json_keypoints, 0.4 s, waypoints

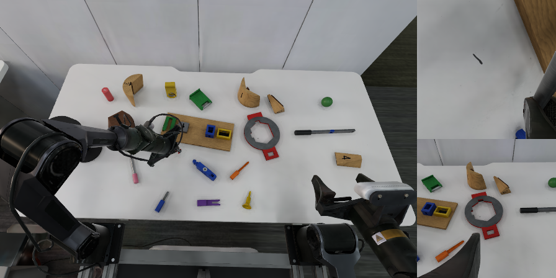R 113 -302 301, 87 5 -50, 5 -100 -3, 99. L 300 117 56, 28 -29 -91, 68 -61 41, 12. Camera -12 3 765, 44 -2 -90, 0 -100 2
{"right": {"points": [9.6, -308.9, 360.8, 110.7, -243.0, 302.7, 116.2, -362.0, 299.3]}, "left": {"points": [265.4, 152.0, 165.6, 310.3, 107.1, 62.6, 288.8, 126.5, 49.7]}}

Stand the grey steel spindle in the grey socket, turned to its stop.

{"left": {"points": [290.4, 116.2, 173.1, 366.8, 97.4, 81.9, 358.1, 113.3, 73.5]}}
